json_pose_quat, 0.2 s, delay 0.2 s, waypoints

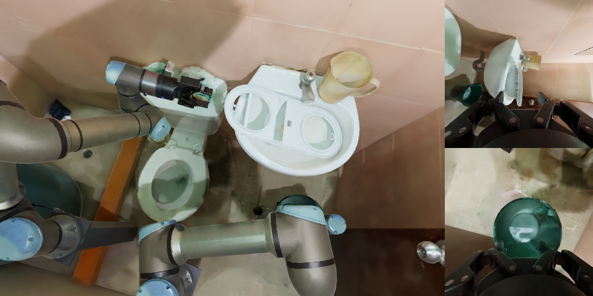R 401 -730 356, -1 1 -100, 86 51 0, 87. L 606 -141 936, 18 -96 -21, 7 -20 98, 84. Camera 244 -322 1660, 29 11 -95, 35 -94 0
{"right": {"position": [0.401, -0.730, 0.356], "rotation": [0.008, -0.497, -0.867, -0.003], "gripper": 0.087}, "left": {"position": [0.606, -0.141, 0.936], "rotation": [0.625, 0.774, 0.084, 0.049], "gripper": 0.084}}

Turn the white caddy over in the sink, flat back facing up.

{"right": {"position": [0.401, -0.731, 0.356], "rotation": [0.005, -0.498, -0.867, -0.005], "gripper": 0.088}, "left": {"position": [0.603, -0.132, 0.940], "rotation": [0.624, 0.775, 0.087, 0.050], "gripper": 0.087}}
